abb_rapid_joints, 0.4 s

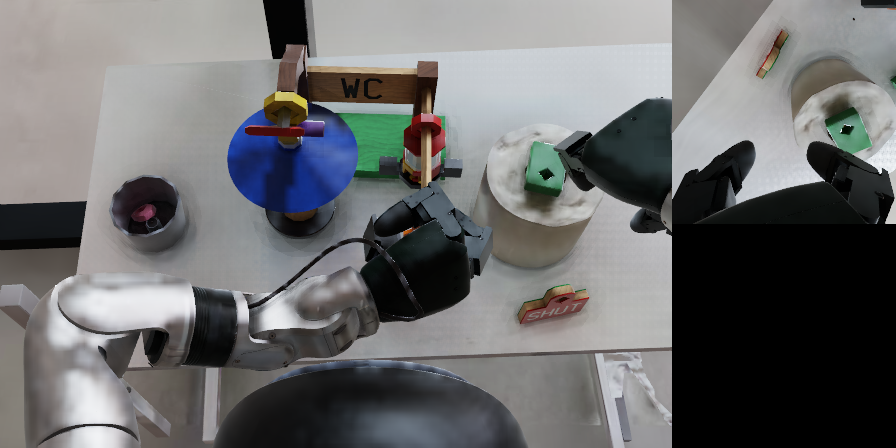R joints -75 -88 91 -8 -13 1 -6, 327 -222 162, 13 -12 -98, 71 71 1, 43, tips -15 59 133, -17 111 130, -50 44 61. L joints -67 31 -100 -3 100 37 -8, 321 -54 148, 86 -1 -51, -3 -100 -3, 25, tips 26 70 121, 30 102 126, 53 42 46. Camera -8 5 766, 46 3 -89, 1 -100 -3
T_ROB_R: MoveAbsJ [-75.3,-87.8,90.8,-8.3,-12.8,0.8,-5.6], vmax, fine, tool0;
T_ROB_R: g_MoveTo 42.7;
T_ROB_R: Set_thumb [-15.4,58.9,132.7];
T_ROB_R: Set_index [-16.5,110.5,129.9];
T_ROB_R: Set_middle [-50.0,43.9,61.3];
T_ROB_L: MoveAbsJ [-67.2,30.6,-100.2,-2.7,100.1,36.5,-8.4], vmax, fine, tool0;
T_ROB_L: g_MoveTo 24.6;
T_ROB_L: Set_thumb [26.3,70.1,120.8];
T_ROB_L: Set_index [30.2,102.0,126.4];
T_ROB_L: Set_middle [52.8,41.5,46.1];

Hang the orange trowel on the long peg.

T_ROB_R: g_MoveTo 48.4;
T_ROB_R: Set_index [-16.5,110.3,129.9];
T_ROB_R: Set_middle [-50.0,43.9,61.2];
T_ROB_L: MoveAbsJ [-68.8,27.7,-97.6,8.2,92.4,34.3,2.0], vmax, fine, tool0;
T_ROB_L: g_MoveTo 0.0;
T_ROB_L: Set_thumb [26.5,69.5,120.9];
T_ROB_L: Set_index [30.4,102.8,126.6];
